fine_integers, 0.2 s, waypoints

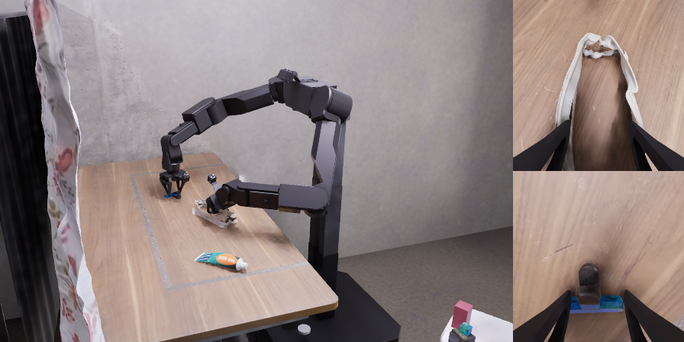R 644 -204 28, 2 1 -100, 91 41 2, 54. L 532 64 45, 22 -66 -72, -92 -39 7, 60. Base. Camera 953 1651 799, -33 -88 -34, -94 35 0
64389,-20391,2803,17076,26264,284,5419,53151,6395,4492,21391,-13770,8059,5994,0,0,0

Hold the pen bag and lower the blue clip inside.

63864,-20493,2207,16960,26438,158,4866,53148,6316,4510,21363,-13843,8037,6053,0,0,-1
